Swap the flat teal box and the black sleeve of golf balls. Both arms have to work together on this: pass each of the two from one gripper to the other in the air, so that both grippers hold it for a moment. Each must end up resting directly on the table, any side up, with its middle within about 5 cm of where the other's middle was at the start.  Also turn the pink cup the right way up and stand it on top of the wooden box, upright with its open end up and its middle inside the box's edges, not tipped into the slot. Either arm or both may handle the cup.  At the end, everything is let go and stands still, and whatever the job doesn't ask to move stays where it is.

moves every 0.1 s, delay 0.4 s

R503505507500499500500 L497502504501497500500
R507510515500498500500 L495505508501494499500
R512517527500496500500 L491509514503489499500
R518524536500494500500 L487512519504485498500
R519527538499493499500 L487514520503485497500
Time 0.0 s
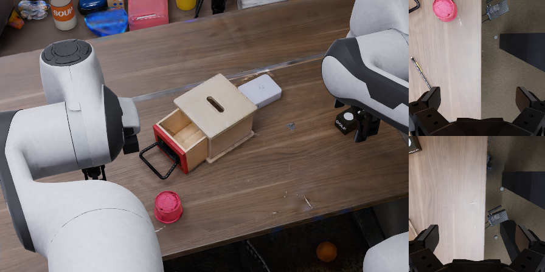C554 R568732427501600498529498404085e602645315 L449731389499600498527498404085e483645277

R520529541498493499500 L487515521503484497500
R520529543498492499500 L487515523503483497500
R520529546499492499500 L486515525504482497500
R516523537499494498500 L489512520503486497500
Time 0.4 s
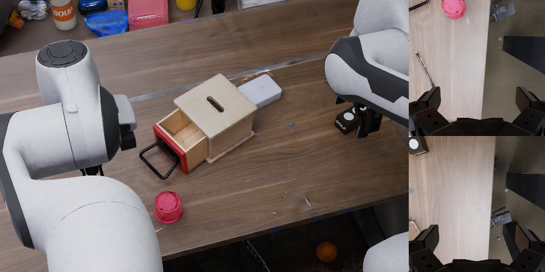C554 R571735432500600500532500405085e601643319 L447732392499600500535500406085e483644279

R517524537499494498500 L488512520503486497500
R517525538499493498500 L488512521504485497500
R520527542499492498500 L486513523504483497500
R517523535499494498500 L489511519503487497500
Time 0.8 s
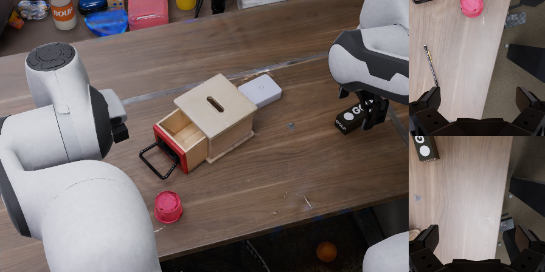C554 R575742442499600500537500407085e599639331 L443736397501600503549503413085e482642286

R518525537499494498500 L488512519503486497500
R519526539499493499500 L487513521504485497500
R520528543500492499500 L485514524504483497500
R517524535500494499500 L488512519503486498500
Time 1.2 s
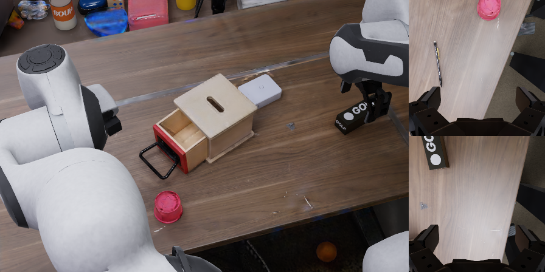C554 R579747451499600500542500409085e596637343 L440739402502600507560504420085e481640291

R516526536499494500500 L488512520503486498500
R515528538499494500500 L487513521504485498500
R516530542499493501500 L486514523504483497500
R513526535499495500500 L489512519503487498500
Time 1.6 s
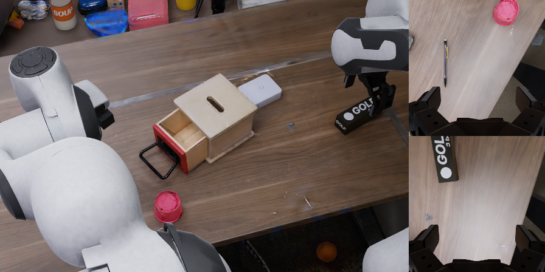C554 R584753461500600500547500412085e594637354 L437742407503599510570505429085e479639297

R514529536499495500500 L487513521503485497500
R514532537500495500500 L486514524504483497500
R514531536500495501500 L485514524504483497500
R514532533500496501500 L482518528505480497500
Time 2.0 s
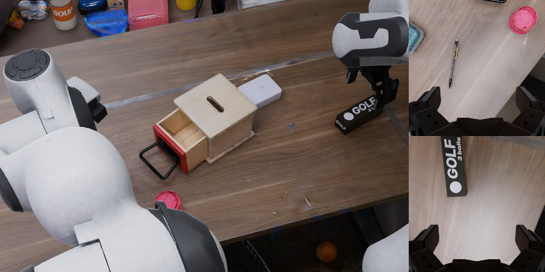C554 R589759469500600500551500414085e592639365 L434745411503599514579506439085e477638302

R512533529 L480521532505477497500
R508525522 L478523535506475497500
R505517515 L477524537506474496500
R502510510 L477525538506473496500
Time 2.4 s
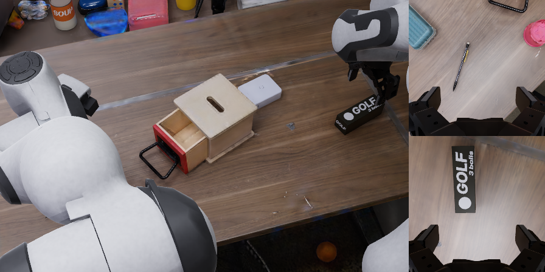C554 R592766478500600500555500416085e590642376 L430748417503598518587506451085e474637309

R501505507 L477525538506473496500
R501504506 L476526539506473496500
R501504505 L476528540506473496500
R501505504 L477533539506475496500
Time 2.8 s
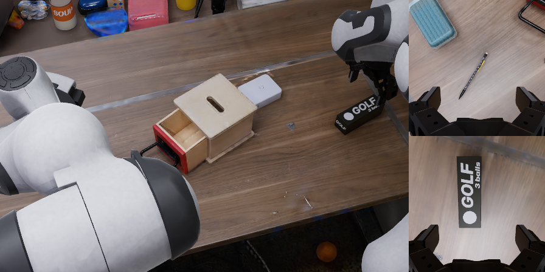C554 R594772482500600499556499417085e589645383 L424754425500597524596506473085e470637318

R501505503 L478537538505477496500
R500504502 L481537534505481497500
R500502501 L484538529504486498500
L488535524503490498500
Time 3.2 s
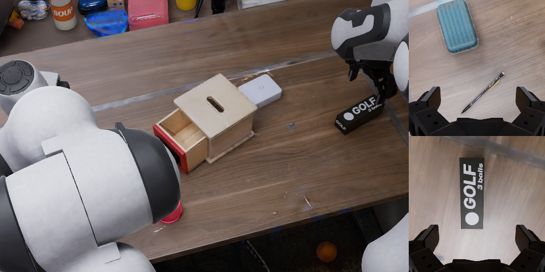C554 R595772483500600500556500417085e589645384 L417760434496596529600504499085e464640329

L491532520502493499500
R499498500 L493526517502495499500
L494521515502495499500
L496517512502496499500
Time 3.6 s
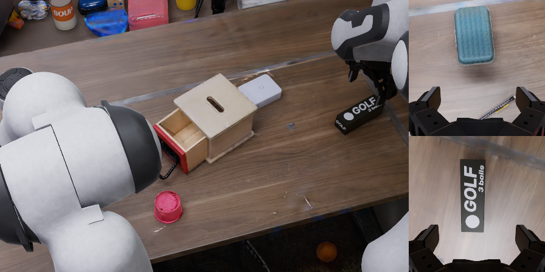C554 R595774484500600500557500418085e589646386 L411770442493594532599501516085e458644341

L496515510502497499500
L497513509
L497512508
L497512507
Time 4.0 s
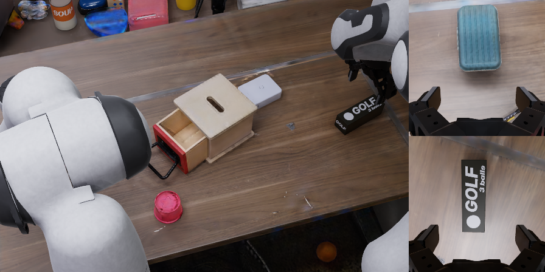C554 R595773484500600500557500418085e589646386 L409777445493594532598501520085e455648348

L497512507
L497510506
L498507505
L498505505
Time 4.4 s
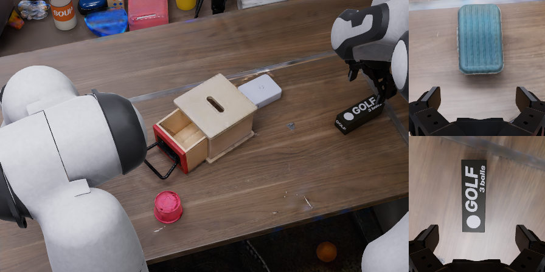C554 R595773485500600500557500418085e589646386 L409781446493594532598500521085e453650351

L498503504
L499502504
L499502504
L499503503
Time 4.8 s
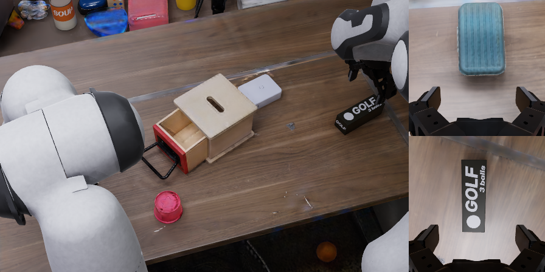C554 R595773485500600500557500418085e589646386 L409783447493594532598500522085e452651352

L499503502
L499502501
hold
hold
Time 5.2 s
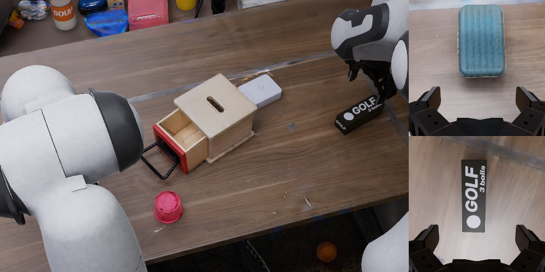C554 R595773485500600500557500418085e589646386 L408783448493594533597499523085e452651353

R500500498
R500501498
R500501498
R500501498
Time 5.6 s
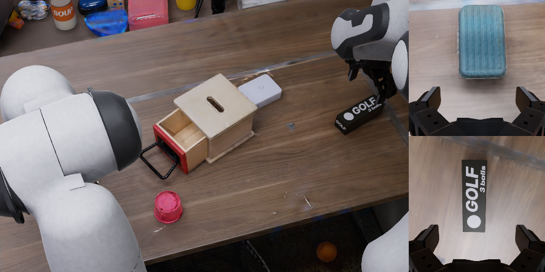C554 R595773485500600500557500418085e589646386 L408784448493594534597499522085e451652353

R501506499 L502507499
R502511501 L504514500500499500500
R503517503 L506527501500498500500
R504521506 L508537501499497500500
R505525509500500499485 L507544501499497500500
R506528512501500499485 L505546501
R506528514501499499488 L502538505
R506528516 L500530507
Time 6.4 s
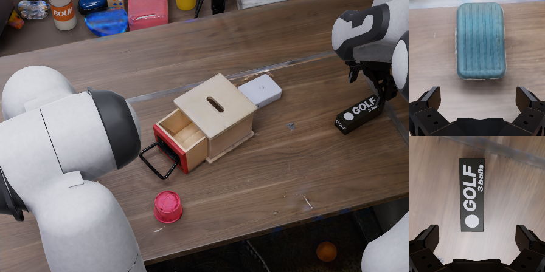C554 R595774484499600499556500417085e589646386 L409787448493594534597499523085e451653356

R506527517 L497519510
R506527519 L496511511
R505527519 L495506511
R505527518 L496503511
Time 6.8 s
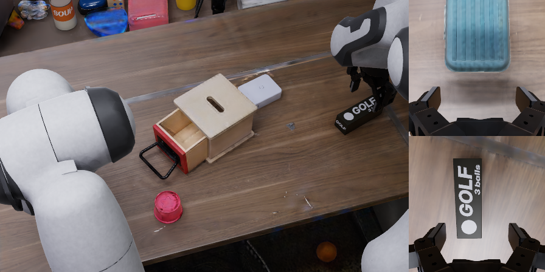C554 R596780483499600498555499417070e588648389 L411799448492594532597500525085e448659362

R504528517 L496502511
R504528516 L497502511
R504528516 L498502510
R503528515 L498503510
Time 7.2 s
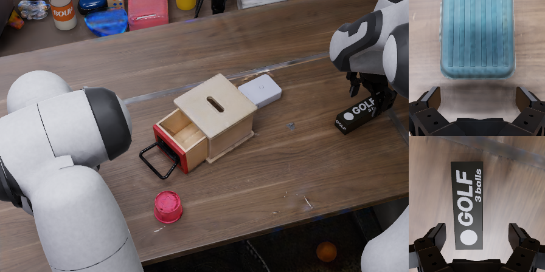C554 R597785484499600498555499417070e588650393 L410803450492594533597500525085e446663365

R503528514 L499503510
R503528514 L499503510
R503528514 L498503509
R503527514 L498503508
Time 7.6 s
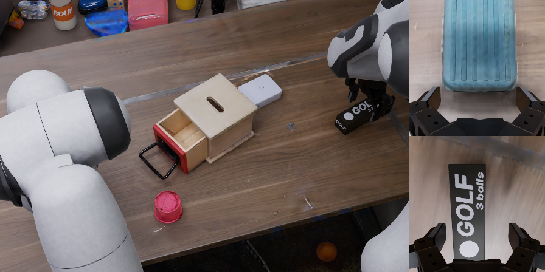C554 R597792485499600498555499417070e588654398 L409803453491594534597500525085e446664366

R502522513 L498502506
R502516513 L498502506
R502511513 L498502506
R502508513 L499502507
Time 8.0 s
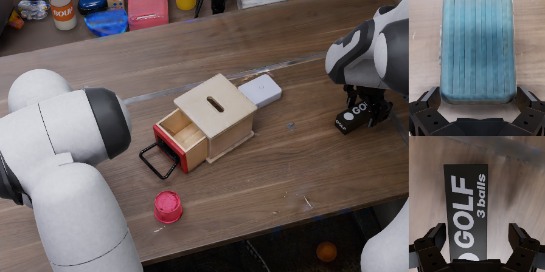C554 R598798485499600498555498416070e588656401 L409803456491593535597500525085e446665367

R502507513 L499502508
R502507511 L499502509
R502507507 L498502509
R501505504 L499503506498498499500
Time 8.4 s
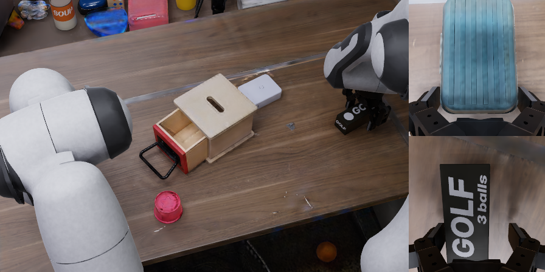C554 R598801486500600498555498417070e587658404 L408803458491593535597500524085e446666368

R500502501 L499503503498498499500
L500503500497498499500
R499497499 L500502499497498499500
R500497499 L500501499497498499500
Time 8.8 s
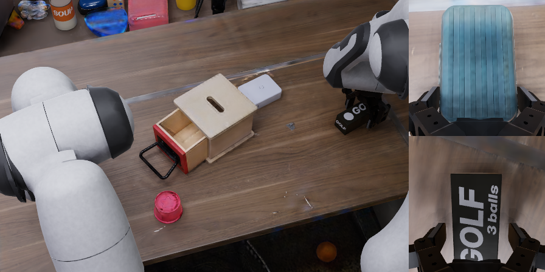C554 R598803489500600499556499417070e587660405 L407803461491593535597500524085e446667369

R500497498 L501501499497498499500
R500497498
R500497498
R500497498
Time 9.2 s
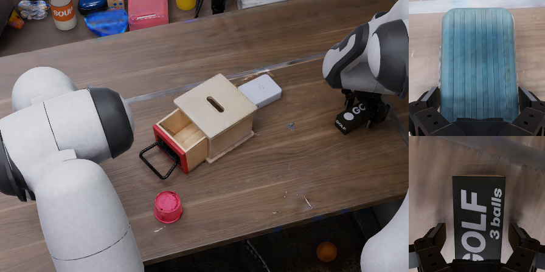C554 R598803489500600499556499417070e587661406 L407803461491593535597500524085e446668370

R500497498
R500497498
R500498498
R500498497
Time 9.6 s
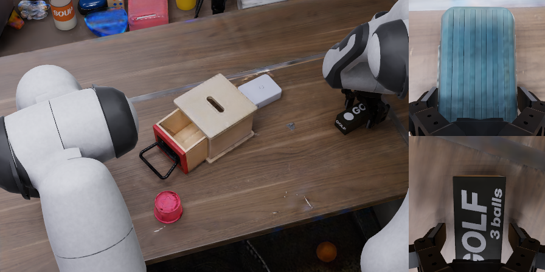C554 R598803489500600500556500417070e587661406 L407804461492594533597500526085e448668371

R500499497
R500500496
R500500496
R500500497
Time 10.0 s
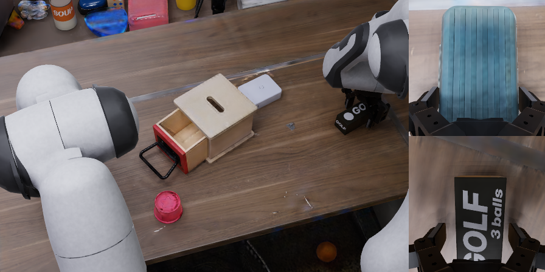C554 R598803490500600500556500417070e587661406 L407804461491594533597500525085e448668371

R500500498
hold
hold
hold
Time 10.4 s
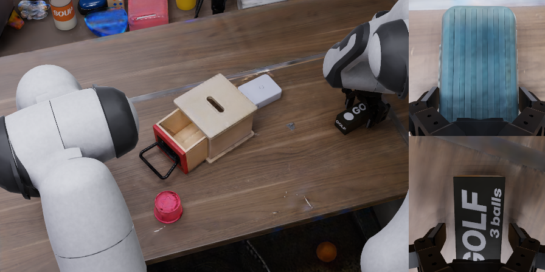C554 R598803489500600500556500417070e587660406 L407804461491594533597500525085e448668371

R500500500500501500460 L500500500501500500460
R500500500500501500460 L500500500501500500460
R500500500500501500460 L500500500501500500460
R500500500500501500460 L500500500501500500460
R500500500500501500460 L500500500501500500460
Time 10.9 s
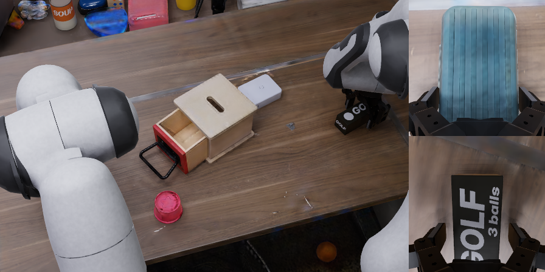C554 R598803489500600500556500417068e587660406 L407804461491594533597500525084e448668371

R500500500500501500460 L500500500501500500460
R500500500500500500461
R500500500500500500461
hold
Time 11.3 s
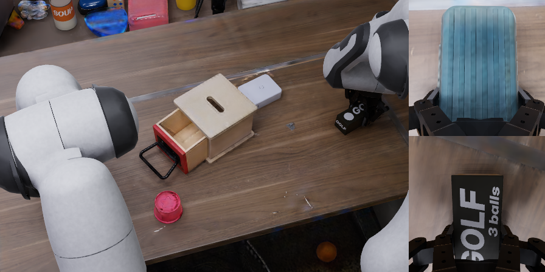C554 R598803489500600500556500417039e587660405 L407804461492594533597500526074e447668371

hold
hold
hold
R500490500 L500490499
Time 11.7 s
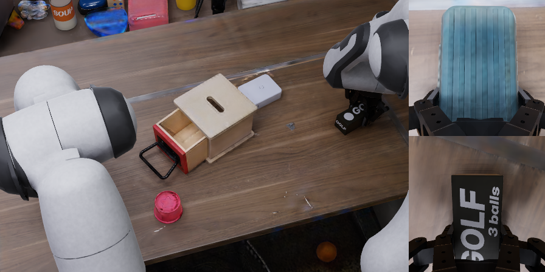C554 R598803489500600500556500417039e587660405 L407804461492594533597499526074e447668370

R500480500 L500480500
R497468494500507500490 L500461499
R494459487500513500490 L500444499
R491466481500517499490 L503436496498502500490
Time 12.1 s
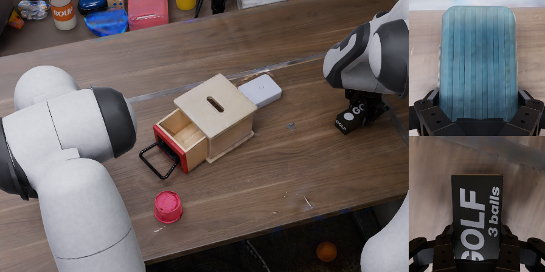C554 R598803489500600500556500417039e587660405 L407804461492594533597499526074e447668370

R488476477499519499490 L505434493497502499490
R488487477499518499490 L507443491497502499490
R489495477499518499490 L511447489497505499490
R490497478499520498490 L515451489497508499490
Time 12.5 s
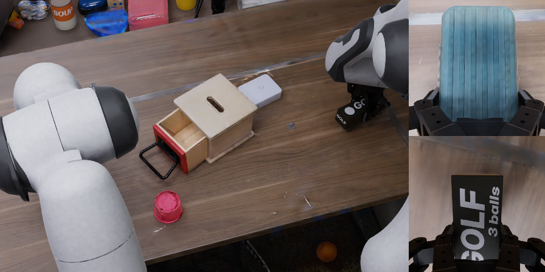C554 R598796488499600500549501413039e587657402 L406796463491593535597500525074e449664368

R491498482500518498490 L516457490496509499490
R489496482501520498490 L522462491497516499490
R488496481502523498490 L528467493497521499490
R487495479502526499490 L532476493497525499490
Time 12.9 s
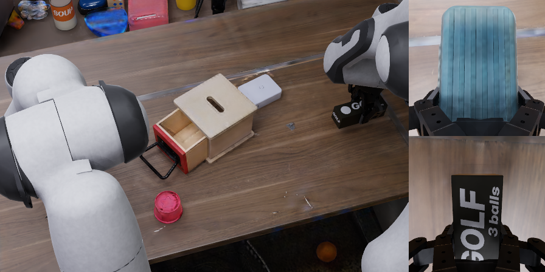C554 R594792482499600499532500405039e586652395 L407780464492593536598500521074e453656360

R486495477502527499490 L534484494498527498490
R486496476503528499490 L534489495498527498490
R485496477503528499490 L533492495498528498490
R485499476503528499490 L533493496498528498490
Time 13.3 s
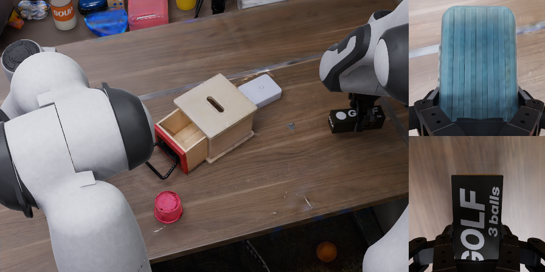C554 R592792475499600498511498401039e585650392 L413770464497593536600502505074e455651354

R485501477503528499490 L533492497499528498490
R486510480503525499490 L532490498499528498490
R488518483503523499490 L532489500499528498490
R492521490503515499490 L532489501499528497490
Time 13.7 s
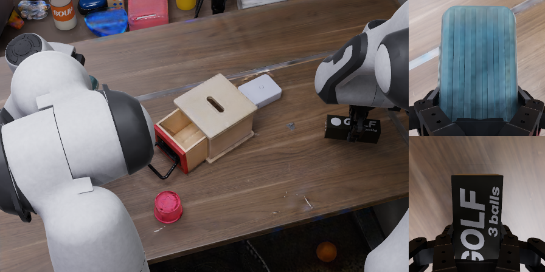C554 R588792467500600497483497402039e583648388 L422768464506594534597502477074e455650352

R496521497502509499490 L531489502499528497490
R498521504502505499490 L531489503499528497490
R499521508502503498490 L531490504499528497490
R500516510 L531491504499528497490
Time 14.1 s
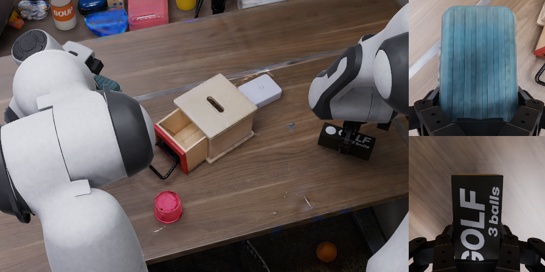C554 R584795460499600498459498409039e582646386 L432768464515594530587502450074e456649351

R501512510 L530492505499528497490
R501508511502500499531 L529494505499528498490
R500505512502500499531 L528495506499529498490
R500504512502500499531 L527496506498529498490
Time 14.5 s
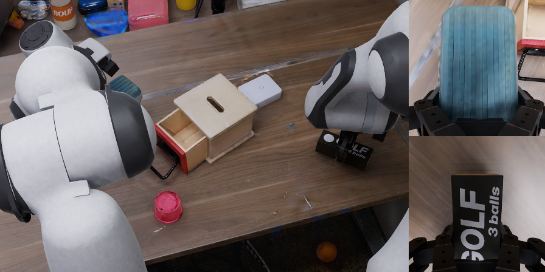C554 R583800457499600498453498412039e580648387 L441767464523594524569502428074e456649351

R500504512502499499524 L527496506498529499490
R500496510502499499515 L526497506498529499490
R500487507501500499506 L527497506498529499490
R500472504 L525497506498527499490
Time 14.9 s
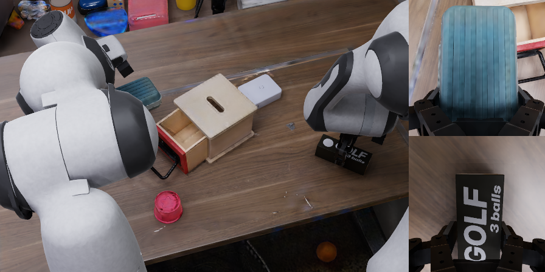C554 R583801457499600498453498412050e580649389 L451766464529594517547502412074e456650353

R500459501 L523497506498525499490
R499453497 L519497506498521499490
R494447494499500501515 L518497505498519499490
R491444491499500502515 L517497505497519499490
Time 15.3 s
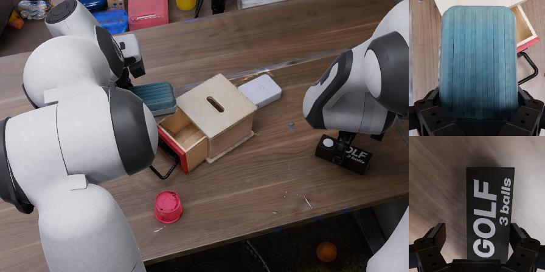C554 R583800460499600500453500412070e580649389 L458765465532594509523502403074e456651355

R489443488498500502513 L517497504497519499490
R491457486 L512497504497515499490
R485460485499501502500 L512497504498515499490
R480463484 L513497503498516500490
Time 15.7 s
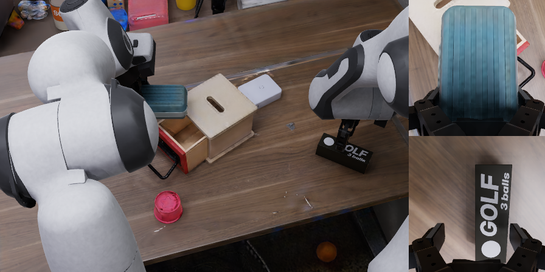C554 R583789463501600502453502412077e583644381 L466765466534594502499502400074e456653358

R474462483499502502500 L515497503498518500490
R479470483 L512497503497514500490
R473473483499502502500 L513497503497514500490
R469476483500502503500 L513497503497515500490
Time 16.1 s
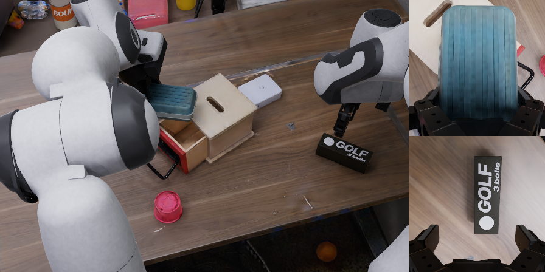C554 R580776463498600503453502412085e588640371 L470765467534594496483502401074e456655360

R462477483500502503500 L515497503497517500490
R470483483 L512497503497514500490
R467485482500502503500 L512497503497514500490
R464487482500503504500 L512497503497515500490
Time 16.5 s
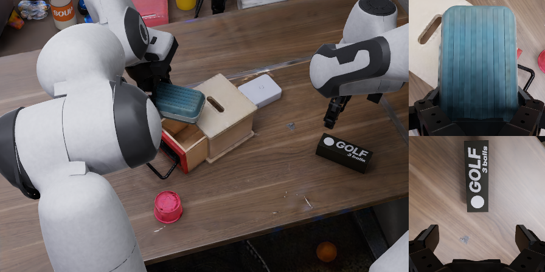C554 R572767463495600505451502413085e591639364 L475765467532594491469502405074e457657362

R458487481500503505500 L513497503497517500490
R466490483500503504500 L510497503498513500490
R465489484501503505500 L509497503498511500490
R463489486501503505500 L506497501497510500490
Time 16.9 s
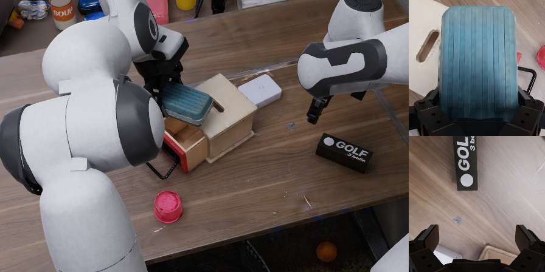C554 R563763462493600507450503413085e592638361 L479764467531594487458502409074e457658364

R458488487502503506500 L505497501497510501490
R467490488502503504500 L503497501497508501490
R465489489502503504500 L502497501497505501490
R463488490502503505500 L500498500497503500490
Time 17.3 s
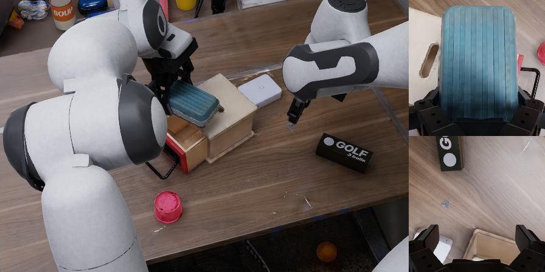C554 R550759460489599508448502415085e591638359 L484764468529594484445502416074e458660367

R457487490503504506500 L498498500497502500490
R466489491502503505500 L497498499497502500490
R464488491502503504500 L497497499497502501490
R462487492502503505500 L497497500
